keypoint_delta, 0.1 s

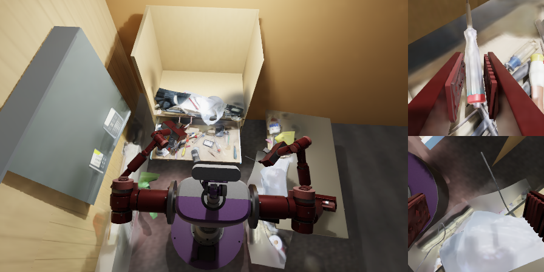R 393 1245 543, -25 94 23, 67 0 74, 75. L -127 1289 783, 51 65 56, 74 0 -67, 15. Camera 1349, 1 87 49, 100 -1 0

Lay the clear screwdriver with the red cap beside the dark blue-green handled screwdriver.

R500500500497500497503500504 L494494494488498511510499491
